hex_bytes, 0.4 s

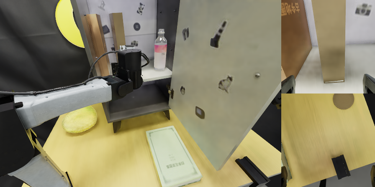R 403 267 297, 4 88 46, 100 1 -9, 98. L -86 187 523, -30 3 95, 95 6 30, 80. Camera 581, -3 56 83, 100 5 0

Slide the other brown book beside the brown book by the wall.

80080080080080080000080D8169A580A7FD806303
